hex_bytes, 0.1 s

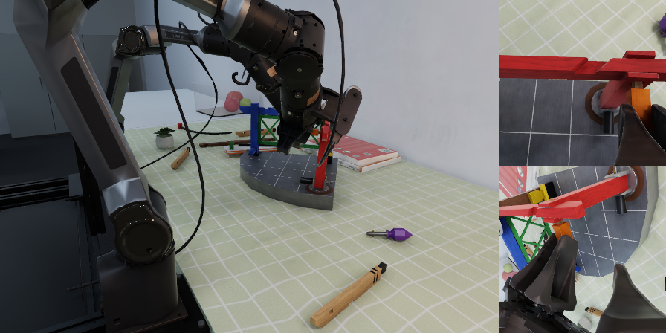R 91 155 593, 11 69 72, -42 69 -59, 29. L 122 165 696, 62 76 -19, -27 -1 -96, 13. Camera 337, 0 34 94, 100 0 0

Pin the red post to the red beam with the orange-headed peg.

800800800800800800B2D80A800807800800800FFF
